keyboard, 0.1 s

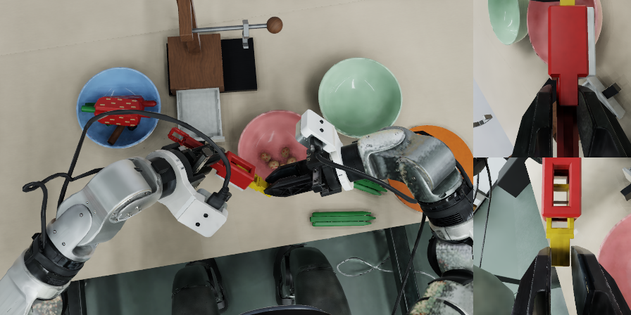R 51 698 91, -90 39 -20, 13 67 73, 15. L -30 672 127, 58 73 37, -53 68 -50, 15. Camera 816, 0 98 19, 100 0 0

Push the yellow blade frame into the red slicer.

R> a2 r1 w1 x15 L> x15
